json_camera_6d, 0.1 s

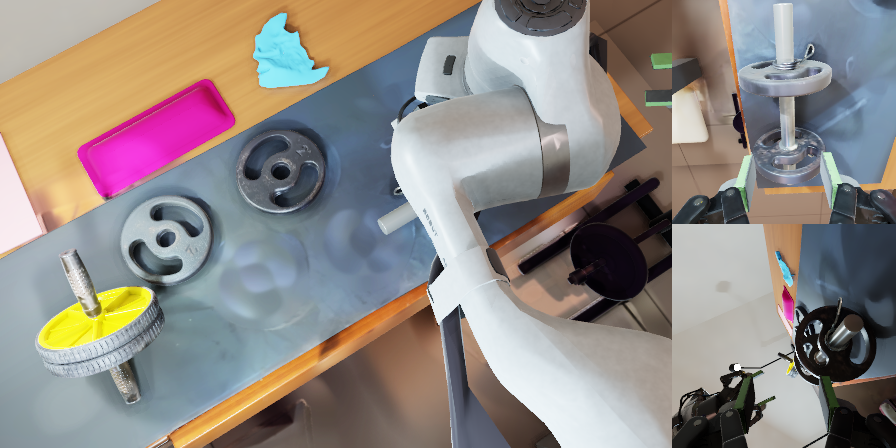R 441 -200 892, -95 -3 30, 23 59 78, 61. L 185 -103 821, 9 20 98, -52 -83 22, 62. Camera 1005, 0 -26 -97
{"right": {"position": [0.441, -0.200, 0.892], "rotation": [0.199, -0.810, 0.552, 0.225, 0.586, 0.778], "gripper": 0.061}, "left": {"position": [0.185, -0.103, 0.821], "rotation": [-0.852, 0.523, -0.033, -0.517, -0.829, 0.215], "gripper": 0.062}}

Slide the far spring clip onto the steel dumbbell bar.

{"right": {"position": [0.441, -0.199, 0.892], "rotation": [0.201, -0.809, 0.552, 0.227, 0.587, 0.777], "gripper": 0.062}, "left": {"position": [0.184, -0.105, 0.822], "rotation": [-0.849, 0.527, -0.035, -0.521, -0.826, 0.214], "gripper": 0.062}}
